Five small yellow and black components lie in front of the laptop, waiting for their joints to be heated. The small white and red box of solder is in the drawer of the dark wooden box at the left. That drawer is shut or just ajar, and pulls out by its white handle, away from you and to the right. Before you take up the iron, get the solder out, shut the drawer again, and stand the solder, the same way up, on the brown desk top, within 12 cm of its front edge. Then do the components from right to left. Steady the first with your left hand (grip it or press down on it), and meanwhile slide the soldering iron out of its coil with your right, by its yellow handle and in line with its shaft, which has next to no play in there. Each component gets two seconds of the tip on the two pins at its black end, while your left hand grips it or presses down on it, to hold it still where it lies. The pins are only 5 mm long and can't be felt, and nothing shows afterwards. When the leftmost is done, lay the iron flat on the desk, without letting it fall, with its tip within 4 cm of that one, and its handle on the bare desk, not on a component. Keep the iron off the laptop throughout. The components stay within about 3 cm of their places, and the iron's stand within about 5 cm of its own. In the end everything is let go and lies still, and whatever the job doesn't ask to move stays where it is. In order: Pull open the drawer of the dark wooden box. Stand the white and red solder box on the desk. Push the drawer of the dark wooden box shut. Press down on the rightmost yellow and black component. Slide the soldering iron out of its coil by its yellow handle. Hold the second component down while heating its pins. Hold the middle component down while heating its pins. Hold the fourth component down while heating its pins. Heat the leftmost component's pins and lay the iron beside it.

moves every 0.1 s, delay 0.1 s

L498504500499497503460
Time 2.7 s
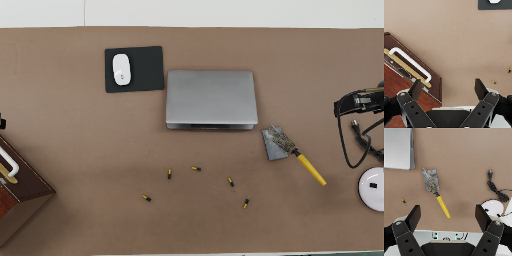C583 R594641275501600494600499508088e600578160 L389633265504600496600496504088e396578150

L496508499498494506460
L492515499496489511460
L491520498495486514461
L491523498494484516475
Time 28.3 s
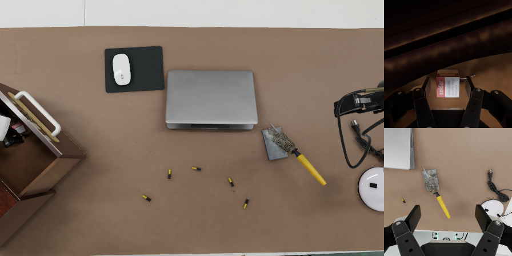C583 R594641275501600494600499508088e600578160 L359706273499600501548501412060e388585170

hold
hold
L500499500500500500460
L500499500500500500460
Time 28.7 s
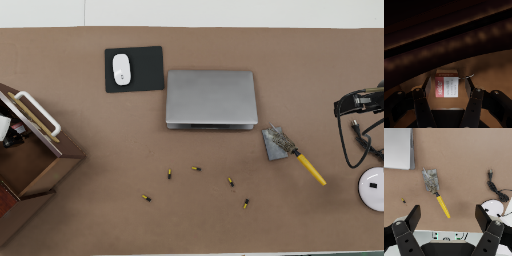C583 R594641275501600494600499508088e600578160 L359706273500600500548500412060e388585170

L500499500500500500460
L500500500500500500460
L500500499500500500469
L500500499500500500470
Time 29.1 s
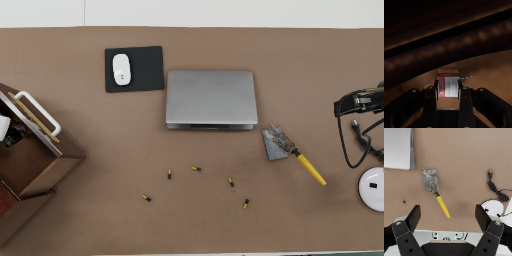C583 R594641275501600494600499508088e600578160 L359706273500600500548500412030e388585170

L500500499500500500470
L500500499500500500471
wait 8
L500485499
L500469499
L500445500
L500425500
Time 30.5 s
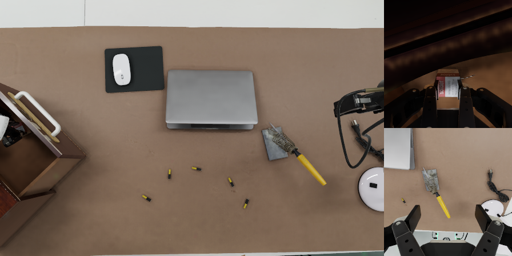C583 R594641275501600494600499508088e600578160 L359703273500600499548499412030e388585169

L500413499
L500409498
L500411497
L499414498
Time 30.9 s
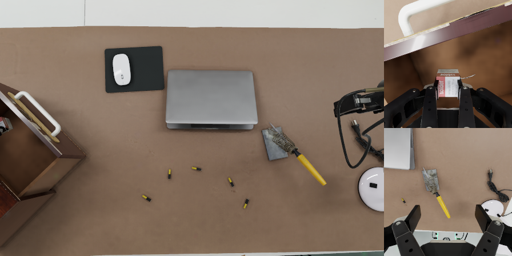C583 R594641275501600494600499508088e600578160 L359680273500600499548499412030e390582162

L507421504501498501490
L514426510501496501490
L526449517500493501490
L535471523500491501490
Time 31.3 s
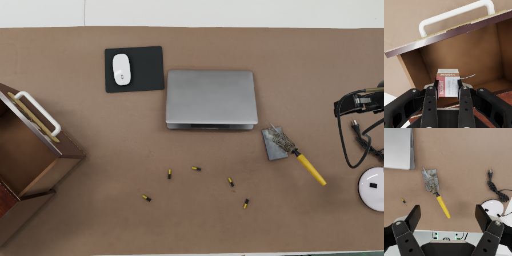C583 R594641275501600494600499508088e600578160 L361656273500600500549500413030e391580157

L540488526500490501490
L531498524499491501490
L530502526499491501490
L530501527499490501490
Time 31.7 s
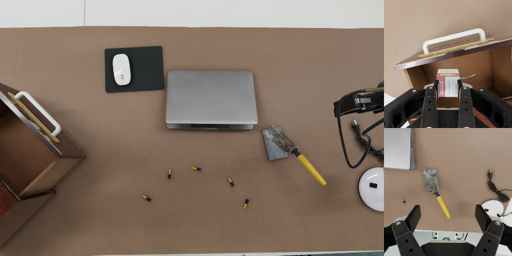C583 R594641275501600494600499508088e600578160 L373651278501600501555500417030e393581159

L534500530500489501490
L528499525500491501490
L530499526500491501490
L531499526499491502490
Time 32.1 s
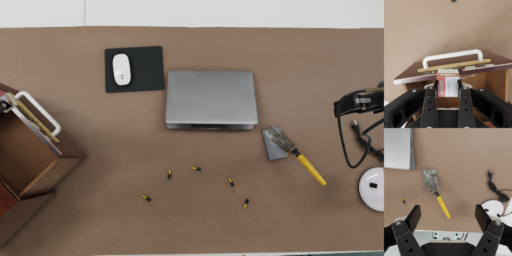C583 R594641275501600494600499508088e600578160 L384651284501600500562499421030e394582164

L535499529499490502490
L529499525500491502490
L523513524500493503490
L517525521500493503490
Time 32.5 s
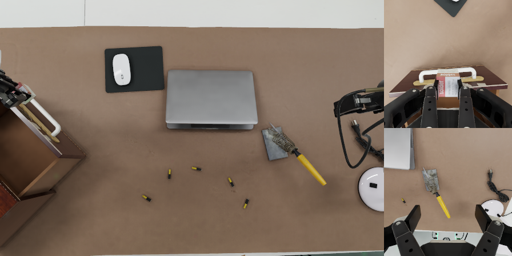C583 R594641275501600494600499508088e600578160 L395652290502600500568498426030e395585170

L515535520500493503490
L509543518501495503490
L504548514501497504490
L499551508502498504490
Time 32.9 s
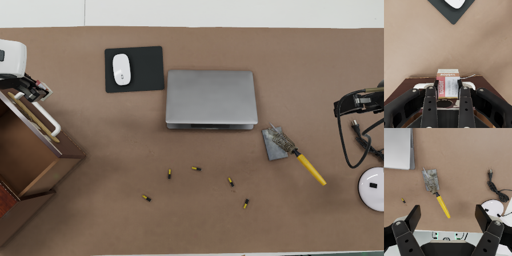C583 R594641275501600494600499508088e600578160 L400661294503600498571497429030e396587174

L497539504502498504490
L496538501502498504490
L496539500502498504490
L496544501502498504490
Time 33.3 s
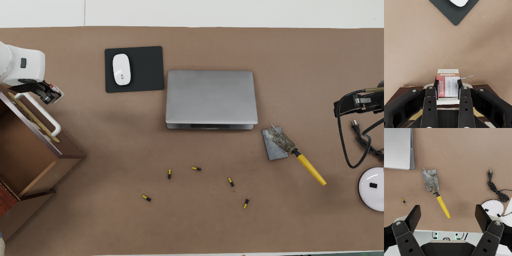C583 R594641275501600494600499508088e600578160 L401675295503600498571496430030e396589177

L495538501502499504490
L495540501502499504490
L495542502502499504490
L494545502502499504490
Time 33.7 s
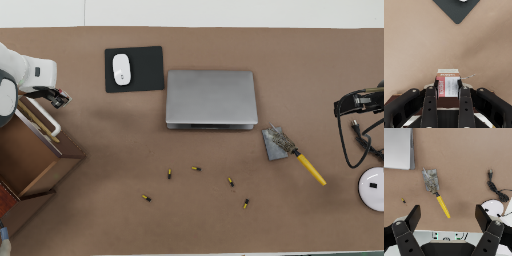C583 R594641275501600494600499508088e600578160 L401686295504600498572496430030e396590179

L489542496502499505490
L484537491502499505490
L477523485502499504490
L472511480502499504490
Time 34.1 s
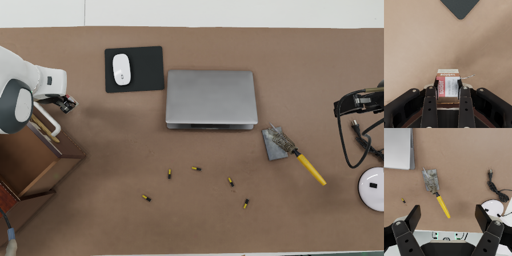C583 R594641275501600494600499508088e600578160 L400699293503600498572497431030e395592181

L468501475502500504490
L466495470502501504490
L464490463502501504490
L463489459503501503490
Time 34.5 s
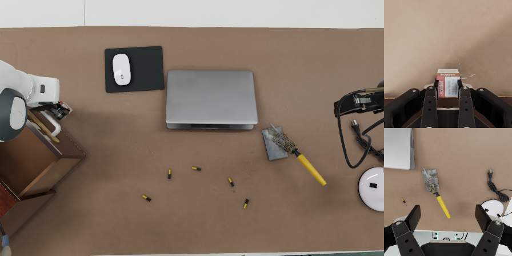C583 R594641275501600494600499508088e600578160 L391702288502600498573497432030e393589178

L464490459502501503490
L462491457502501503490
L461491456502501502490
L464492458503501502490
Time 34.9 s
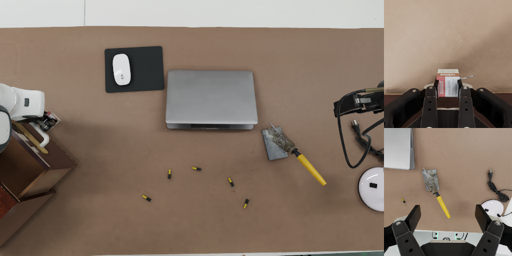C583 R594641275501600494600499508088e600578160 L383701279501600498573497432030e392586171

L464491458503501502490
L467491460503501501490
L470491463
L476492468
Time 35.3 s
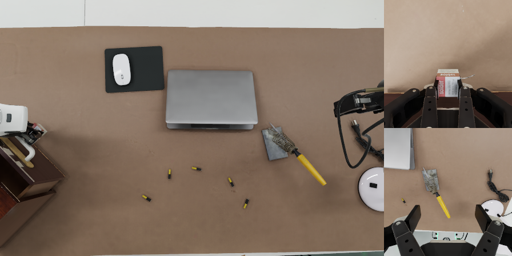C583 R594641275501600494600499508088e600578160 L374700270500600498573498431030e392583164

L480493473
L484493477
L486494479
L488494482
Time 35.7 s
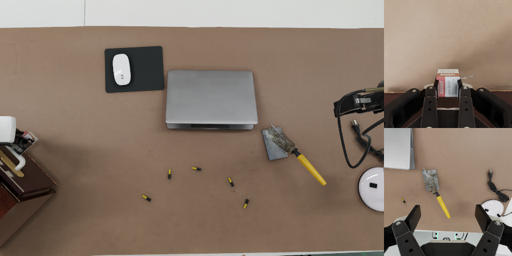C583 R594641275501600494600499508088e600578160 L368699264500600498573498431030e391581160

L489494483
L490494484
L490494484
L490494484
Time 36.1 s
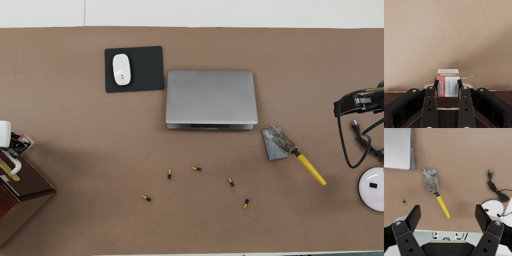C583 R594641275501600494600499508088e600578160 L366699261500600498572498431030e391580158

L492495486
L494495488
L496495490
L496495491
